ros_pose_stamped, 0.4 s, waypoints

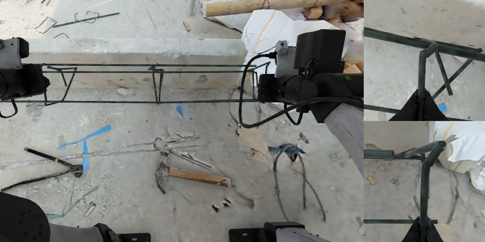R 381 -213 228, 64 1 -77, -1 -100 -2, 5. L 406 383 233, 64 -3 -76, 12 -98 14, 5. Camera 68 35 641, 46 -4 -89, -4 -100 2
right_pose: {position: {x: 0.3814, y: -0.2135, z: 0.2282}, orientation: {x: -0.941, y: 0.010, z: -0.339, w: 0.007}}
right_gripper: {position: 0.0050}
left_pose: {position: {x: 0.4064, y: 0.3829, z: 0.2334}, orientation: {x: 0.936, y: 0.081, z: 0.340, w: 0.048}}
left_gripper: {position: 0.0046}

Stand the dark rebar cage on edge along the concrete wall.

right_pose: {position: {x: 0.4189, y: -0.1793, z: 0.3279}, orientation: {x: -0.811, y: 0.011, z: -0.585, w: -0.006}}
right_gripper: {position: 0.0000}
left_pose: {position: {x: 0.4403, y: 0.4219, z: 0.3411}, orientation: {x: 0.797, y: 0.050, z: 0.599, w: 0.057}}
left_gripper: {position: 0.0000}
